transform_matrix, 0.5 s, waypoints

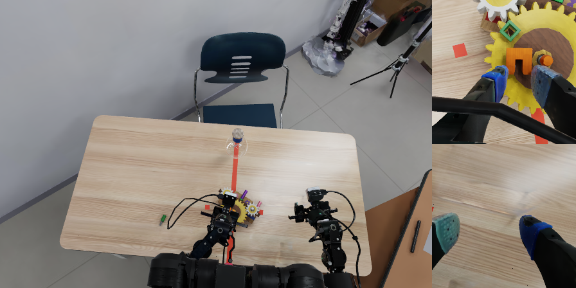R 299 -251 151, 62 16 -77, 24 -97 0, 50. L 253 23 107, 52 -10 -85, -20 -98 0, 21. Camera -28 50 1249, 44 3 -90, 9 -100 1
right matrix: 0.744 0.243 0.623 0.299 0.184 -0.970 0.159 -0.251 0.643 -0.004 -0.766 0.151; gripper: 0.050
left matrix: 0.833 -0.197 0.516 0.253 -0.169 -0.980 -0.101 0.023 0.526 -0.003 -0.850 0.107; gripper: 0.021

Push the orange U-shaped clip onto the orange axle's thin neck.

right matrix: 0.744 0.243 0.622 0.299 0.184 -0.970 0.159 -0.251 0.643 -0.004 -0.766 0.151
left matrix: 0.833 -0.210 0.512 0.254 -0.174 -0.978 -0.118 0.029 0.526 0.009 -0.851 0.109; gripper: 0.000
